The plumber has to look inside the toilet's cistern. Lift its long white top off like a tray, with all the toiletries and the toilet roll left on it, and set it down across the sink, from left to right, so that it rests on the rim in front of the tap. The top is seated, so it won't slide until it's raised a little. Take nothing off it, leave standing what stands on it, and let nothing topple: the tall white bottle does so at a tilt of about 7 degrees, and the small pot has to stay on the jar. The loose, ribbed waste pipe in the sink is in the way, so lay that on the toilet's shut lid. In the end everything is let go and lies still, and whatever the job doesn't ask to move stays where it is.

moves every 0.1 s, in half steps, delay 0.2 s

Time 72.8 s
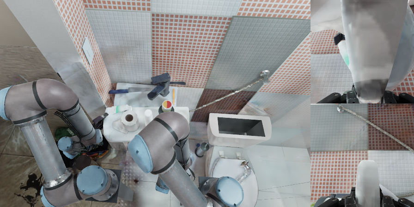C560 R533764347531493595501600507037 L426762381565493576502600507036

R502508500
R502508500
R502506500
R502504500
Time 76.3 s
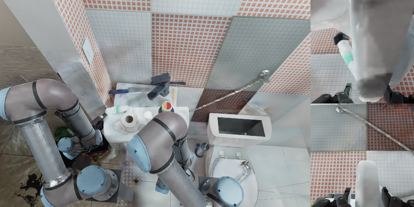C560 R533766347531494595501600506057 L425763381564493576502600507058

R494502458494494501500 L467500470492500502500
R494502460494494501500 L467500470492500502500
R494500460494494501500 L467500470492500502500
R497500462494496501500 L468502472495500503500
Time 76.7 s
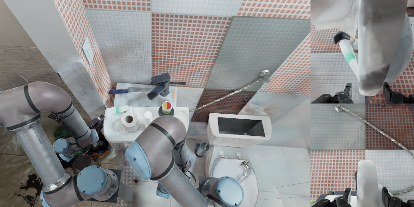C560 R532766342528496596501600504057 L421763377565496576502600504058

R497500464494496501500 L470502473495500503500
R498500468494496501500 L473502477
R497500476 L480500482
R496492472496494501500 L478490480
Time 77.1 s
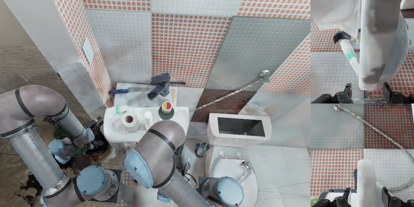C560 R532766337526498596500600502057 L417763374565499576500600502058

R497482466498490500500 L475482478
R497468464500490500500 L473468479
R497456466500490500500 L473456479
R499464474500492500500 L480464484
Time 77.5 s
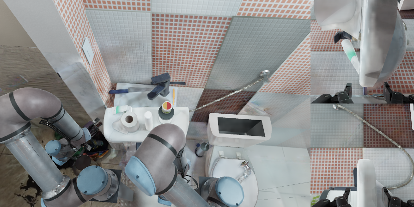C560 R531765334524500597500600500057 L414762371565500576500600501058

R501474484 L487474488
R502486489 L493484493
R501492496 L497492496
R502496498 L500496498
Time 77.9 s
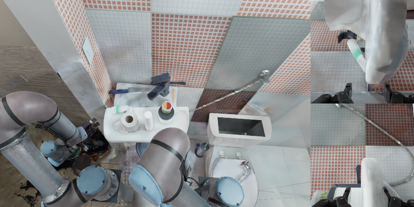C560 R531761331520500598500600500057 L411758369565500576500600501058

hold
hold
hold
hold
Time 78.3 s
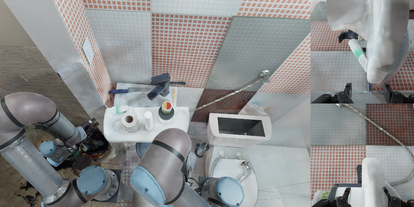C560 R531760330520500598500600500057 L411757369565500576500600501058

hold
hold
hold
hold
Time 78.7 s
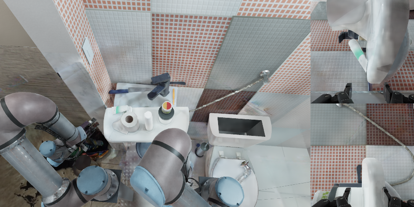C560 R531760330520500598500600500057 L411757369565500576500600501058

hold
hold
hold
hold
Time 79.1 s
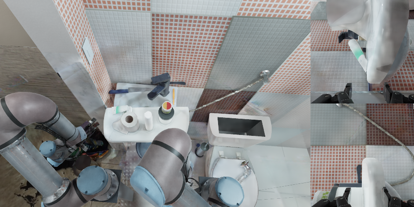C560 R531760330520500598500600500057 L411757369565500576500600501058

hold
hold
hold
hold
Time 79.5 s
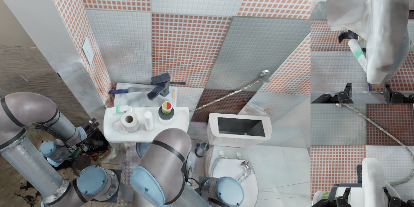C560 R531760330520500598500600500057 L411757369565500576500600501058

done
